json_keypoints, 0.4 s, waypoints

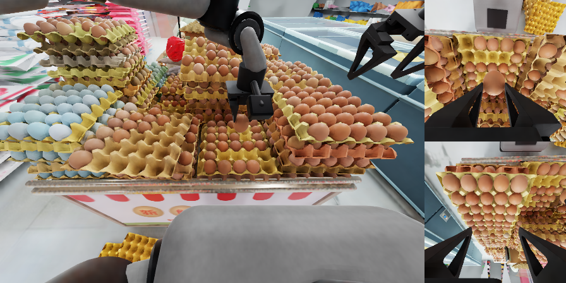R 362 -280 380, 30 -2 -95, 0 100 -1, 89. L 371 -20 260, 2 1 -100, -5 100 1, 42. Base. Camera 64 60 487, 69 1 -73, 1 -100 -1
{"right": {"points": [325.9, -278.4, 494.2, 362.1, -334.9, 380.7, 362.6, -225.7, 379.1]}, "left": {"points": [369.0, -21.5, 379.7, 369.4, 10.4, 260.1, 372.4, -51.1, 259.5]}, "base": [0.0, 0.0, 0.000]}

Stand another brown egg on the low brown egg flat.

{"right": {"points": [325.9, -278.4, 494.2, 362.1, -334.8, 380.8, 362.7, -225.8, 379.1]}, "left": {"points": [363.8, -58.2, 358.2, 364.4, -30.0, 238.2, 367.3, -86.9, 238.3]}, "base": [0.0, 0.0, -0.001]}
